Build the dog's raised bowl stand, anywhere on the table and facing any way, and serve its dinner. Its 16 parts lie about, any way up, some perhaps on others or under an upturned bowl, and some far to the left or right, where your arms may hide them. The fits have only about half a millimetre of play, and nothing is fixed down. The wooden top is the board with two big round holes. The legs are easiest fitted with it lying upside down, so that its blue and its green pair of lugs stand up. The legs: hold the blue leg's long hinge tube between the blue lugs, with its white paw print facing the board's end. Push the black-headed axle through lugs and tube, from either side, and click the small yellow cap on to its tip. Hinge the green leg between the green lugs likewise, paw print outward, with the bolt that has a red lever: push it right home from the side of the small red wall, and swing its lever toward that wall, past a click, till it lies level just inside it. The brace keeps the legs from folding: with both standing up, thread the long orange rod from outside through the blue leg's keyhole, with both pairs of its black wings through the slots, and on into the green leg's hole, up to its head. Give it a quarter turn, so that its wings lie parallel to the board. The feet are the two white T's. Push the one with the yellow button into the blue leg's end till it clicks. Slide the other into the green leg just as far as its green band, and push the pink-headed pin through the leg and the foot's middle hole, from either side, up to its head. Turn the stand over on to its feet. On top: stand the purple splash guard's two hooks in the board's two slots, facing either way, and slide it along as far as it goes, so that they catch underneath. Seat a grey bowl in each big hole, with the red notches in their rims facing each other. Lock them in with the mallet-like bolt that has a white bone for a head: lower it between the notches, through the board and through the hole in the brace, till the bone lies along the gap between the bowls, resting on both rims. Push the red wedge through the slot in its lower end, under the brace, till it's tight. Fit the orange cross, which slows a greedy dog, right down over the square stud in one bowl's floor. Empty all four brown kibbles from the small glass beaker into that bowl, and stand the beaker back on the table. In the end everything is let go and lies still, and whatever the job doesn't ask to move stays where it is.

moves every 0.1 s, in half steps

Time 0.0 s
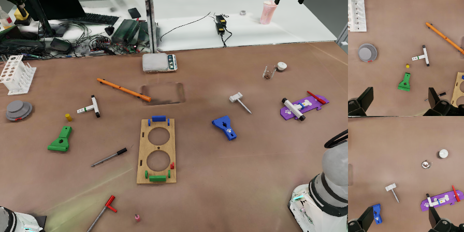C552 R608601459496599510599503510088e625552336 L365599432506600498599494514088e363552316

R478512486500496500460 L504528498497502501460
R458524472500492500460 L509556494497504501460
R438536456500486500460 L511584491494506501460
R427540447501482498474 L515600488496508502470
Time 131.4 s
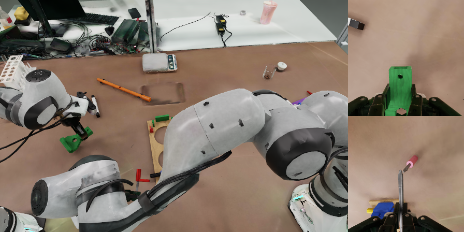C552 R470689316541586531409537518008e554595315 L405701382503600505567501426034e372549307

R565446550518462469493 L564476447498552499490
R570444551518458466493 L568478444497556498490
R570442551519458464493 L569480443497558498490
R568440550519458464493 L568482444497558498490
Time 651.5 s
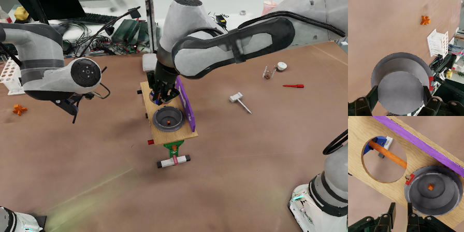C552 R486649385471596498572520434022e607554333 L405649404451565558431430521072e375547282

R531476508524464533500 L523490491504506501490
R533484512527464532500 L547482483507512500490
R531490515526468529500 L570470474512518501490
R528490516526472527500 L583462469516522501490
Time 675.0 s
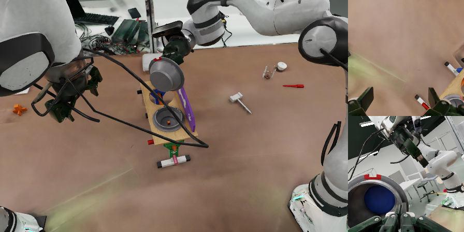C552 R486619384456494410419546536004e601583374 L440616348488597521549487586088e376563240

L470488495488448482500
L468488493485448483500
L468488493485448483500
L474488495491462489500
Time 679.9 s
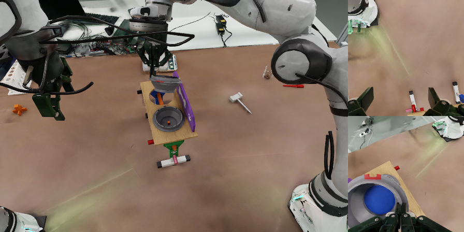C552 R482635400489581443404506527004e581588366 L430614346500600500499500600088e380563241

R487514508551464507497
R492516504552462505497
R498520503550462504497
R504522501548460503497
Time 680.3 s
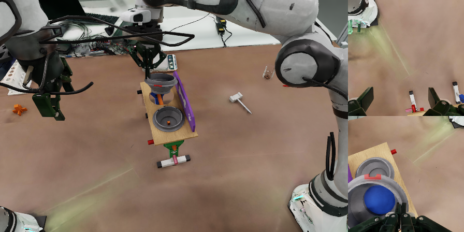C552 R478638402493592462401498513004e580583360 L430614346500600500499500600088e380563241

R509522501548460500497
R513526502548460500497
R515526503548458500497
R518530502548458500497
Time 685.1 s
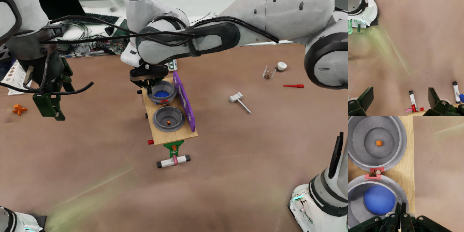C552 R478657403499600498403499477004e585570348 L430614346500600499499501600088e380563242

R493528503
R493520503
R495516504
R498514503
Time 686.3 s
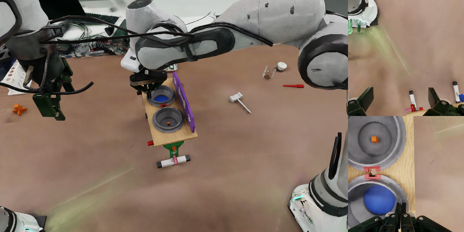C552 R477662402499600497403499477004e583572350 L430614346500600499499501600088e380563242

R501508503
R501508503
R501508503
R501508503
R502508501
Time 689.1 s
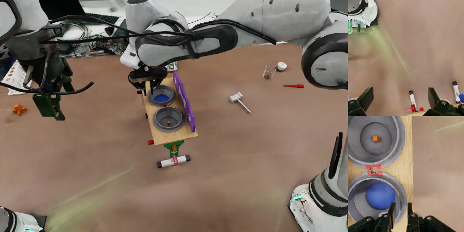C552 R476658403498600499403498477022e584571349 L430614346500600499499501600088e380563242

R567398511496540499540
R584428510494546501540
R584464507494542501540
R594492507494546501528
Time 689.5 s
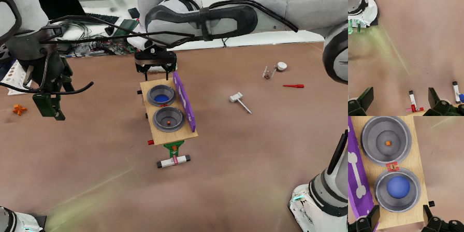C552 R487644407498600500400498496078e592564345 L430614346500600499499501600088e380563242

R599506506494548501516
R580506502496542502500
R583508505498544503500
R585508506497550505500
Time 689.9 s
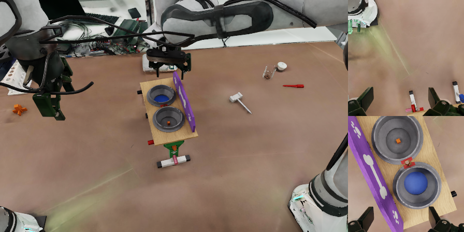C552 R499645409499600499401499516087e598559341 L430614346500600499499501600088e380563242

R565504503497542505500
R573506505497544505500
R575508509498550506500
R583512512498556506500
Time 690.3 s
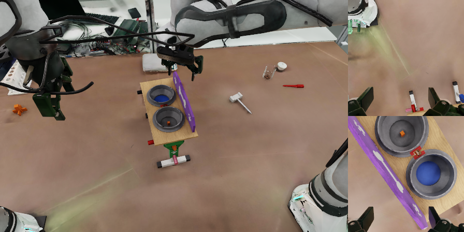C552 R510647412498600499407498536087e604556337 L430614346500600499499501600088e380563242

R588514515498560506500
R591514515498562506500
R587514514498562506500
R584514515498562506500
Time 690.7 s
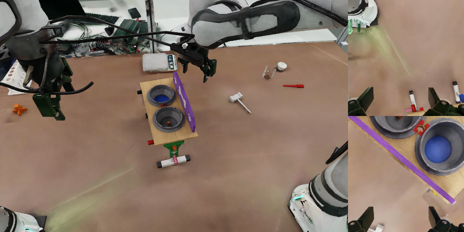C552 R523651415497600500420498561087e609553333 L430614346500600499499501600088e380563242

R581516515498562506500
R578516516499562509500
R576516516499560509500
R574516518499560509500
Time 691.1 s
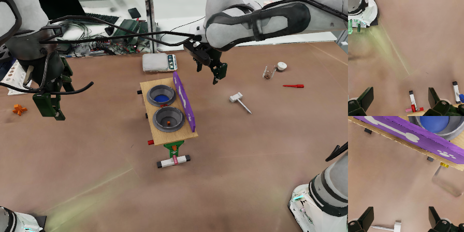C552 R536655419496600500440497580087e613552331 L430614346500600499499501600088e380563242

R574514518500562507500
R573516520500562507500
R571516520500562507500
R571516520499562509500
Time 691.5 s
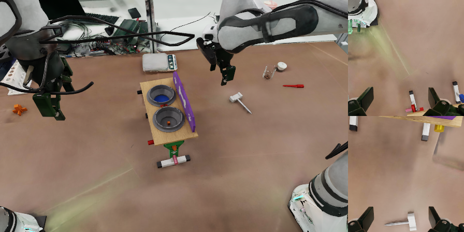C552 R546658422496600502462497592087e615551329 L430614346500600499499501600088e380563242

R571516520499562509500
R571516523500562507500
R571516523500562507500
R570518525500560507500
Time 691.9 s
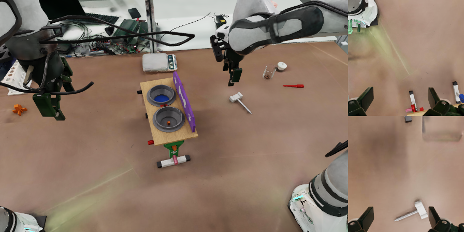C552 R558662426495600503490497599087e618550328 L430614346500600499499501600088e380563242

R572518526500560507500
R573520527500562507500
R573520527500562507500
R572522529500562507500
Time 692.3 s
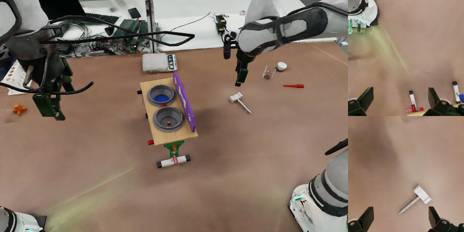C552 R572667431495600504522497598087e620550329 L430614346500600499499501600088e380563242

R573524531500562507500
R573526534500560507500
R573532539500560507500
R549524530498544506500
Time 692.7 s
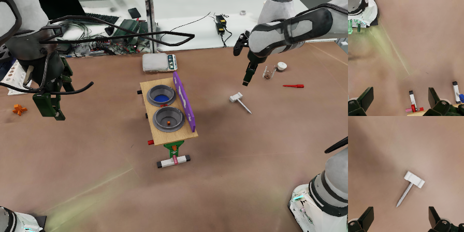C552 R583671434496600505545497589087e621550330 L430614346500600499499501600088e380563242

R546532535498544506500
R547538541498546506500
R537534539499540504500
R516546542499546504500
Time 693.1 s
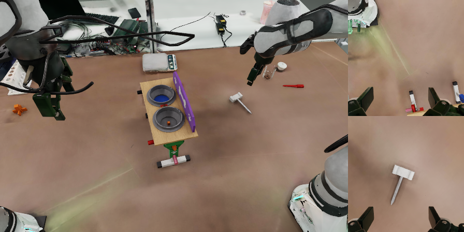C552 R592675438496600506563498578087e621551334 L430614346500600499499501600088e380563242

R487554544499550504500
R456562541499552504500
R440562537499546504500
R433558532499538504500
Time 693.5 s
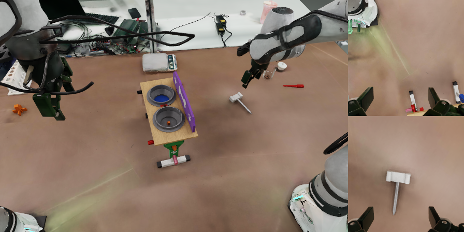C552 R589683440496600507578499562087e619553340 L430614346500600499499501600088e380563242

R437548530499532504500
R454530530501522503500
R470526528501516503500
R480524527501512503500
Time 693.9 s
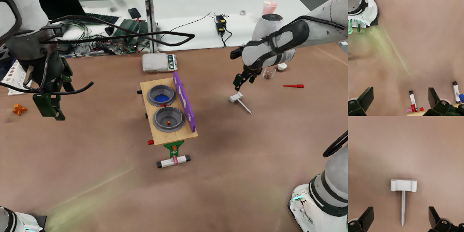C552 R584689441496600507583500555087e617555345 L430614346500600499499501600088e380563242

R485526526501510503500
R486526524501508503500
R485526523499508502500
R485526523499508502500
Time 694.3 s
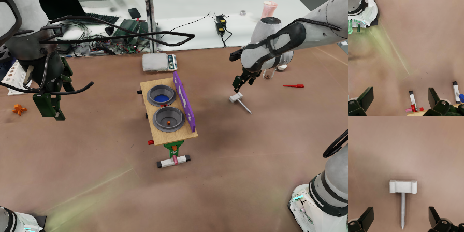C552 R584692441496600507584500554087e616556347 L430614346500600499499501600088e380563242

R483526525501508503500
R483524525502508501500
R483518525502508501500
R485512523501508503500
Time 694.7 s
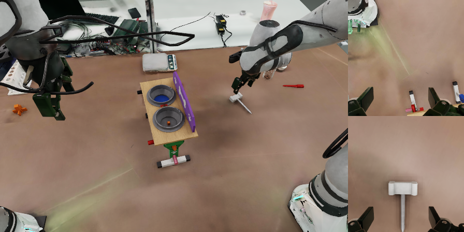C552 R584695441496600507584500554087e615557348 L430614346500600499499501600088e380563242

R485506523501508503500
R486504522501506503500
R486504522501506503500
R486504522501506503500
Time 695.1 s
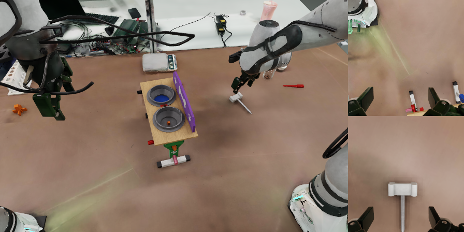C552 R584695442496600507585500553087e615558349 L430614346500600499499501600088e380563242

R485504519501506503500
R488506514
R491504506
R497502501
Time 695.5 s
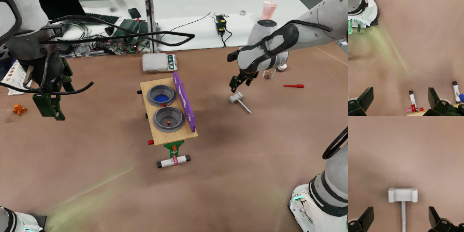C552 R582696444495600507586500551087e614559351 L430614346500600499499501600088e380563242

hold
R502496497
R502496497
R502496497
R502496497
R502496497
R502496497
R502496497
R502496497
R502496497
R502496497
R502496497
R502496497
R503498495
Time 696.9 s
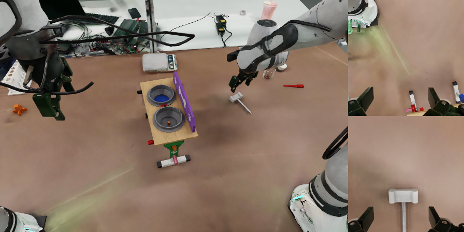C552 R582696445495600507586501551087e614559351 L430614346500600499499501600088e380563242

R503500495
R503500495
R503502495
R502500497
hold
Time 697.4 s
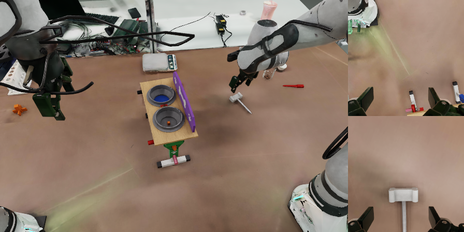C552 R582696444495600507586501551087e614559351 L430614346500600499499501600088e380563242

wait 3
R501526503
R498550506499502497500
R499570509
R496580514
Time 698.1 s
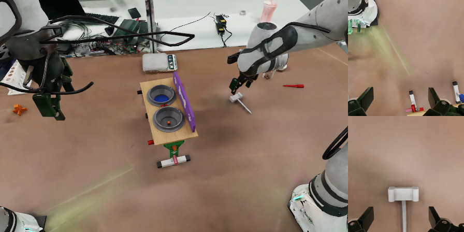C552 R582698443495600507586500551087e614559351 L430614346500600499499501600088e380563242

R495580518
R494572520
R493560522
R492548523
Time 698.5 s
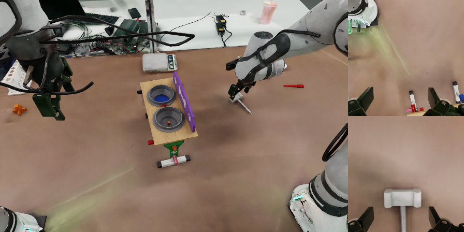C552 R583707443496600507586500551087e612563357 L430614346500600499499501600088e380563242

R492538523
R491534525
R491536525
R491534525
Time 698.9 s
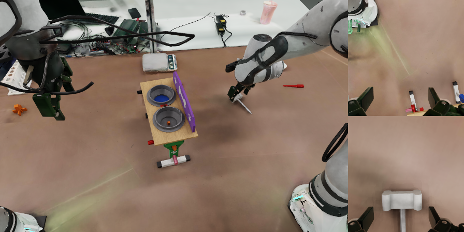C552 R583710443496600507586500551087e611564358 L430614346500600499499501600088e380563242

R491532525
R491532525
R489530524
R490528522
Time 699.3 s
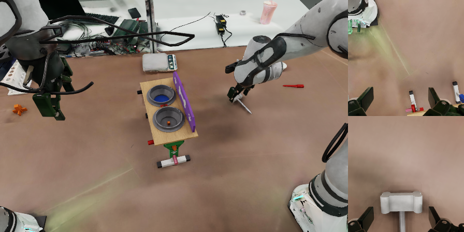C552 R583712443496600507586500551087e611565359 L430614346500600499499501600088e380563242

R490526522
R490524522
R490522522
R490520522
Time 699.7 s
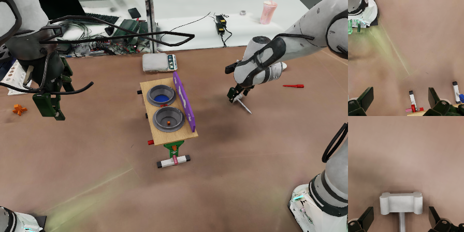C552 R583712443496600507586500551087e611565360 L430614346500600499499501600088e380563242

R490520522
R491520521
R493516514
R497510508
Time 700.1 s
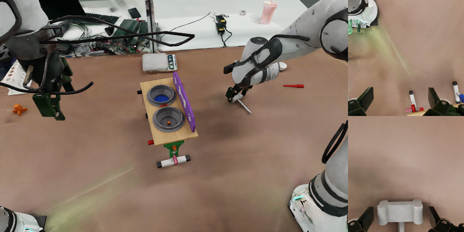C552 R582715446496600507587500550087e610567363 L430614346500600499499501600088e380563242

hold
R501496498
R502492497
R502492497
R503492495
R503492495
R503492495
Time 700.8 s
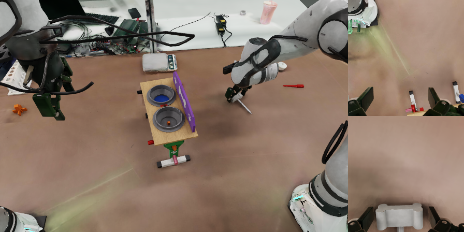C552 R581716447496600507587500550087e609568364 L430614346500600499499501600088e380563242

R502492494
R502492494
R502494494
R503498492
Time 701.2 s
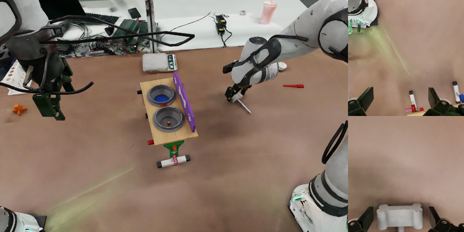C552 R581715447496600508587499550087e609568363 L430614346500600499499501600088e380563242

R504500491
R506500492
R504500493
R502500497
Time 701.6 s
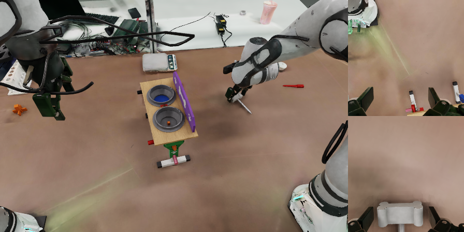C552 R581715446496600507587500550087e610568363 L430614346500600499499501600088e380563242

hold
hold
hold
hold
R500500500500500500460
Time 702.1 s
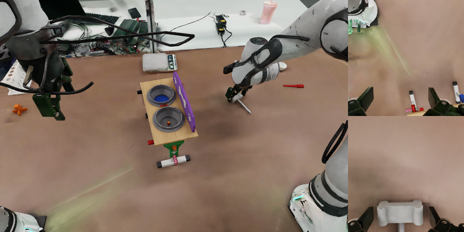C552 R582715446496600507587500550087e610568363 L430614346500600499499501600088e380563242

R500500500500500500460
R500500500500500500460
R500500500500500500460
R500502500500500500460
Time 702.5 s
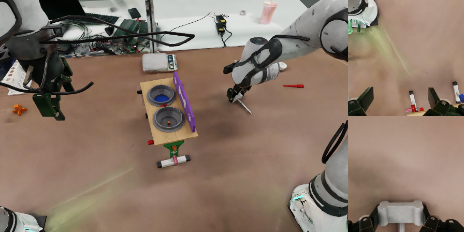C552 R582715446496600507587500550066e610568363 L430614346500600499499501600088e380563242

R500500500500500500460
R499500502500500500460
hold
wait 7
R499472502 L503500524503506495460
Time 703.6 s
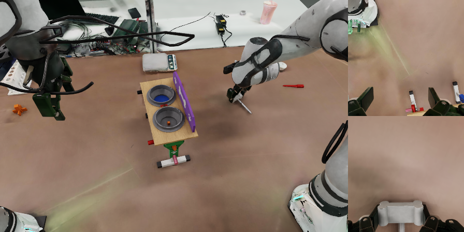C552 R582715446496600507587500550066e610567362 L430614346500600499499501600088e380563242

R499444502 L507500548504514491460
R497414501499498502490 L511500567505522484460
R496396499499496504490 L513500578507526483463
R495388497501494506490 L515500579505528482479
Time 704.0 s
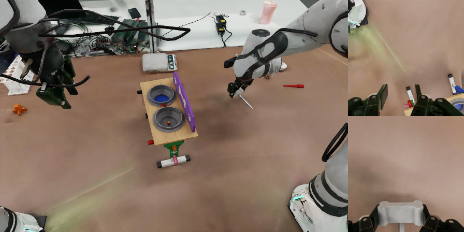C552 R581706447496600507587500550066e612564358 L431614353505600502507498600048e380561245

R497414493501494506490 L515500560505522484486
R495420489500492507490 L519498555505522484500
R490424486499488509490 L522494553507524483500
R486416486499486512490 L525490557508528481500
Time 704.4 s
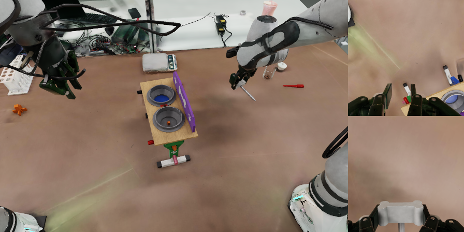C552 R580691447494599509585501552066e615558350 L431615362512599503520495598034e378557251

R486432486499488512490 L524490547507522483500
R481424485498490513490 L527490546505522482500
R478420486500488514490 L528488548506524480500
R474412485499486516490 L531484554507526476500
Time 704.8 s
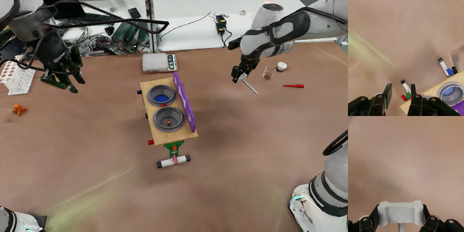C552 R579680446491599509583502556066e617555343 L431615369518598504531491595034e376554255

R476426489500488514490 L528484545506522480500
R475422491499488516490 L528482548504522479500
R471418493499488516490 L530482549505524477500
R467410495500486519490 L533480555507526476500
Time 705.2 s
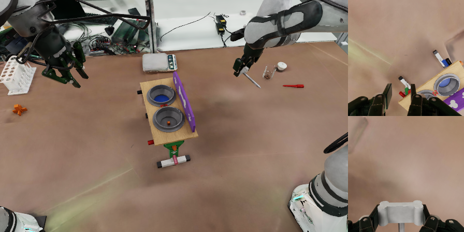C552 R578668445487599509581505559066e619552336 L432615374526597503541486590034e375552260

R469424499501488517490 L530480546506520480500
R463420497500486519490 L528480548506522480500
R457418496500484519490 L530478549507524478500
R450410496500482522490 L531476554508526477500
